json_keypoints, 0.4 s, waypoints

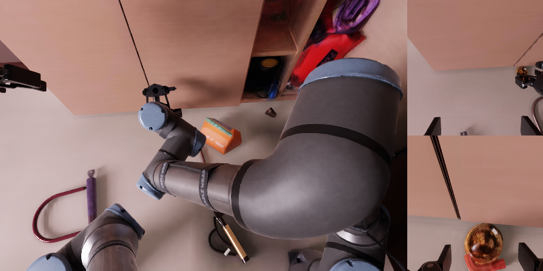R 547 162 51, 57 10 -82, 18 -98 0, 76. L 373 384 408, 47 -2 -88, 1 -100 3, 88. Camera 72 -8 754, 48 2 -88, 1 -100 -1
{"right": {"points": [478.9, 150.0, 149.3, 538.5, 209.3, 51.1, 555.6, 114.6, 51.5]}, "left": {"points": [316.6, 386.5, 513.4, 373.8, 330.2, 409.3, 372.7, 437.7, 406.1]}}

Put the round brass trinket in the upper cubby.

{"right": {"points": [498.5, 152.5, 122.8, 558.0, 212.0, 24.5, 575.2, 116.7, 24.9]}}
